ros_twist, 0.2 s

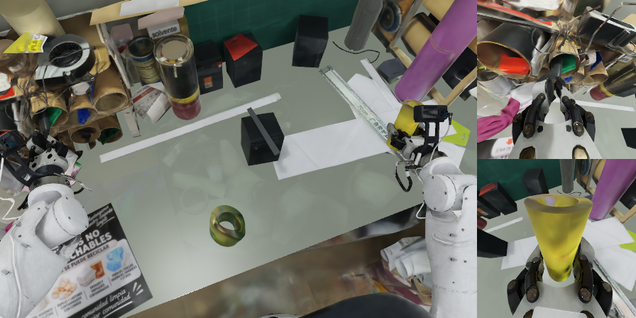R 494 -529 193, 90 -19 -40, -26 -96 -13, 51. L 717 316 282, 98 6 -21, 11 -96 25, 0. Camera 201 30 990, 40 -15 -91, -34 -94 0

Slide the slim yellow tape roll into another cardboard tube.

right_twist: {linear: {x: 0.012, y: 0.093, z: 0.034}, angular: {x: 0.08, y: 0.10, z: 0.10}}
right_gripper: {position: 0.009}
left_twist: {linear: {x: 0.046, y: 0.005, z: 0.001}, angular: {x: 0.00, y: 0.00, z: 0.00}}
left_gripper: {position: 0.000}
